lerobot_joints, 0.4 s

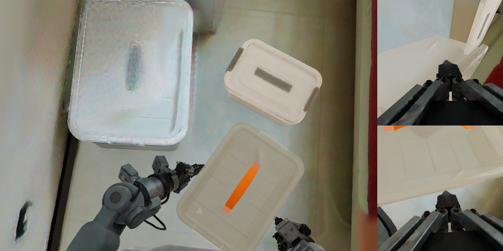R joints -130 49 38 133 -2 -20 -16, 193 -209 222, 51 33 -80, 72 -66 19, 0. L joints 90 -70 -13 -120 -115 13 -43, 312 4 221, 46 -60 -65, 67 -24 70, 0. Camera 121 21 1425, 24 3 -97, 12 -99 0
{"right_j1.pos": -130.1, "right_j2.pos": 48.9, "right_j3.pos": 38.2, "right_j4.pos": 132.5, "right_j5.pos": -2.4, "right_j6.pos": -20.4, "right_j7.pos": -16.1, "right_grip.pos": 0, "left_j1.pos": 89.7, "left_j2.pos": -69.9, "left_j3.pos": -13.0, "left_j4.pos": -120.0, "left_j5.pos": -115.2, "left_j6.pos": 12.5, "left_j7.pos": -43.4, "left_grip.pos": 0}

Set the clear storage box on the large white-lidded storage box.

{"right_j1.pos": -129.3, "right_j2.pos": 42.6, "right_j3.pos": 55.0, "right_j4.pos": 139.8, "right_j5.pos": 8.6, "right_j6.pos": -26.3, "right_j7.pos": -27.8, "right_grip.pos": 0, "left_j1.pos": 84.4, "left_j2.pos": -74.2, "left_j3.pos": -12.0, "left_j4.pos": -129.3, "left_j5.pos": -116.4, "left_j6.pos": 4.6, "left_j7.pos": -56.7, "left_grip.pos": 0}
